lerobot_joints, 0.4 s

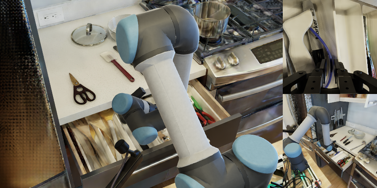R joints -177 -36 123 -190 -133 0, 502 -8 -103, 19 -67 -72, -11 -74 66, 13. Camera -374 508 982, 65 -32 -69, -44 -90 0
{"j1.pos": -177.2, "j2.pos": -36.2, "j3.pos": 123.0, "j4.pos": -189.6, "j5.pos": -132.6, "j6.pos": 0.0, "grip.pos": 15}

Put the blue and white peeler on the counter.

{"j1.pos": -177.1, "j2.pos": -36.5, "j3.pos": 123.1, "j4.pos": -189.2, "j5.pos": -132.5, "j6.pos": 0.3, "grip.pos": 0}
